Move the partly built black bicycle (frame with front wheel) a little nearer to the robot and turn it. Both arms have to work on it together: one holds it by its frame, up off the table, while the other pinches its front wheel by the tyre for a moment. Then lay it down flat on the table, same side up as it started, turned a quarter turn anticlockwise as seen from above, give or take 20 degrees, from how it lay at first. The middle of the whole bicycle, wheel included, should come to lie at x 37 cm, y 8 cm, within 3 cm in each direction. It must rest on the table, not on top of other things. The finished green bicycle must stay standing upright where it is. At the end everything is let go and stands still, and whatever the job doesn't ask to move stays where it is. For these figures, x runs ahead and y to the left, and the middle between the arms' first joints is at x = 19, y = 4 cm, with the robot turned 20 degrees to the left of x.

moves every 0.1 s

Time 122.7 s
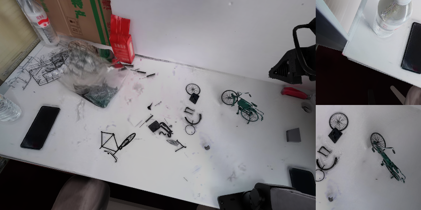C560 R587568313491588547599501516094 L368569279493589546599500515095

R491504497502494500490 L510504500500502500490
R481509494504488500490 L520508501499503500490
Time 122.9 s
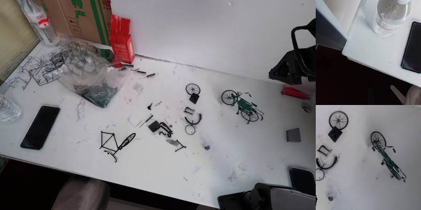C560 R587570313491589545599501517088 L369571279494589545599499514088

R466514489508479501484 L537514501499506501485
R452510486514470502489 L548513501500507501490
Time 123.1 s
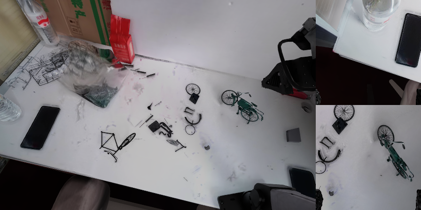C560 R583575310487589543597501526078 L377574279498591542600499507078

R444507486518465504484 L552512500502506502484
R441506489520463505490 L551512502502504502489
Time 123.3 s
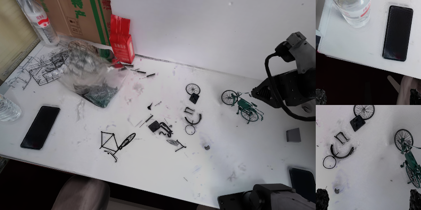C560 R575579306479587545591501542068 L387577279500591541600500500068

R441507492520462505484 L549515503502503502485
R441508492520462505489 L548515504502502501490
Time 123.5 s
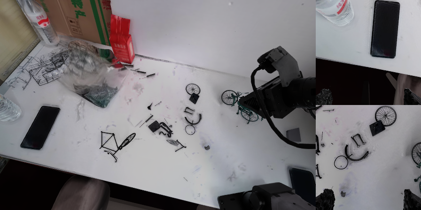C560 R566583304469584544582499558058 L396581278502592539600501494059

R442506492520462506494 L547516505502502501484
R442505491520462507500 L548515506502502501489
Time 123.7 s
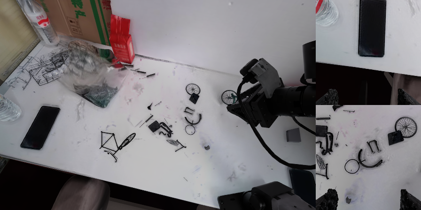C560 R558587302460582542570497571055 L405584278503592539599501489049

R443503491520462507500 L549519508501503501484
R443503490520461507500 L550522509500503501490
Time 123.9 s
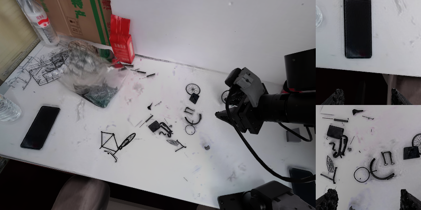C560 R551591300452579538556494583055 L414587278504593538599502484039

R444502490520461508500 L550524509500504501485
R446502489520461509500 L550523509500505500490
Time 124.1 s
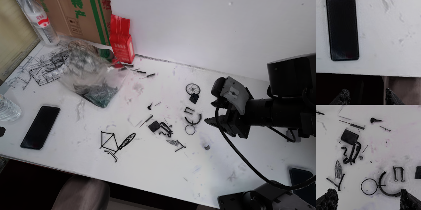C560 R543594298444576534540490591055 L422591278506593536598502479030

R447502489520461509500 L551523509500506500494
R448504488519460509500 L552524509500506500500
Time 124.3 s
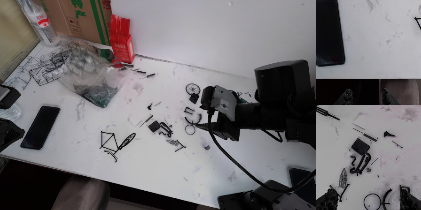C560 R537597296437573528524484596055 L431595279507594534597502474027

R449505489518460508500 L553526509500508501500
R451506488517459508500 L553525509500509500500
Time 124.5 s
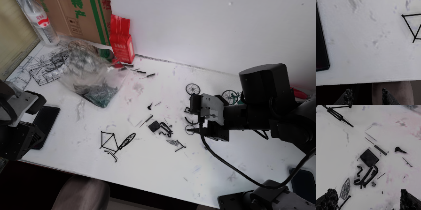C560 R530600294432571520506479598055 L439601279508595531595503468027

R453505487517459509500 L553525511500510500500
R456506485517459509500 L554523512500511499500
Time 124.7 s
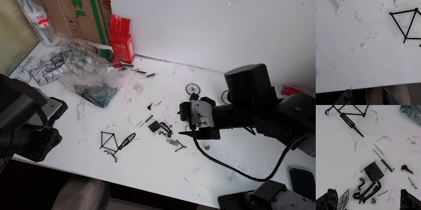C560 R524603293428569511489473596055 L446607279507596528593504463027

R460506484516459509500 L555523513500513498500
R462505484516458509500 L556526512499515497500
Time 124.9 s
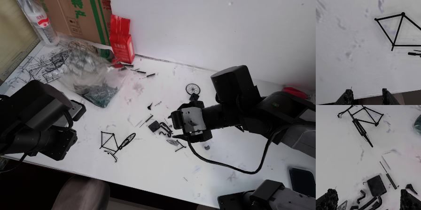C560 R519607291427568501472469591055 L453612281508596527591504458027

R467501486515461509500 L549527510499517497500
R469494489514464510500 L543526509498518497500
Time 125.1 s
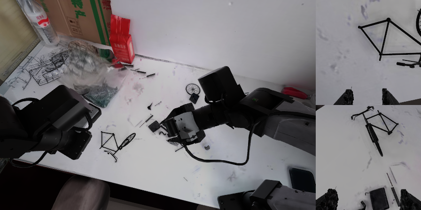C560 R515610290427568493460466585055 L458616282509596525588504453027

R475488490512470511500 L532521507498517497500
R481489489509475509500 L526515507498515497500
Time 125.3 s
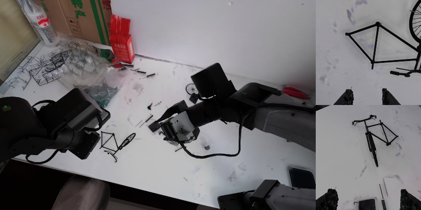C560 R511610291426566487448457574055 L463622283511597522584503445027

R488491488505482507500 L520509505499512497500
R491491488502486505500 L515504504499509497500
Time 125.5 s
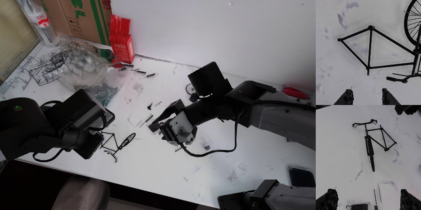C560 R510610290426566485444453568055 L464624283512597521581502441027

R493491488499490504500 L511500503500507497500
R494491489497492504500 L509498503500505498500
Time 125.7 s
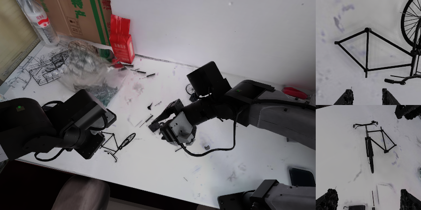C560 R509610290426565484443451566055 L465624284513597521579502439027

R495491489496494503500 L508498502500504498500
R496492489496495503500 L507498502499503498500
